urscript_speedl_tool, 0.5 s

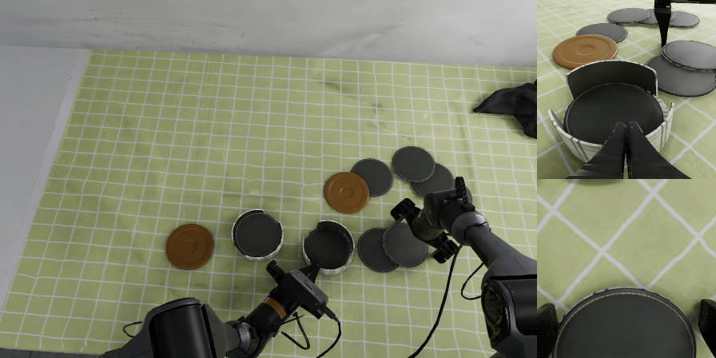R 346 918 292, 10 99 6, 63 -1 -78, 97. L 108 886 212, 65 34 68, 72 -1 -69, 0. Camera 931, 1 90 43, 100 -1 0

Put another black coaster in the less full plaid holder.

speedl(in_tool([-0.020, 0.000, -0.001, 0.00, 0.00, 0.00]), a=5) # right
rq_move(3) # right
speedl(in_tool([0.000, 0.000, 0.000, 0.00, 0.00, 0.00]), a=5) # left
rq_move(255) # left
